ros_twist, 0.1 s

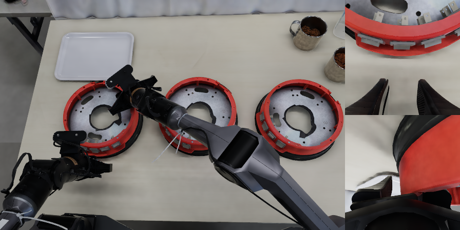R 405 221 52, 50 49 -71, -69 72 0, 33. L 170 287 79, 32 -2 -95, 1 -100 3, 29. Camera 0 1 853, 38 8 -92, 6 -100 -7

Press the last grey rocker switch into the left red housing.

right_twist: {linear: {x: -0.001, y: -0.001, z: -0.004}, angular: {x: 0.03, y: -0.03, z: 0.00}}
right_gripper: {position: 0.042}
left_twist: {linear: {x: 0.000, y: 0.000, z: 0.000}, angular: {x: 0.00, y: 0.00, z: 0.00}}
left_gripper: {position: 0.030}
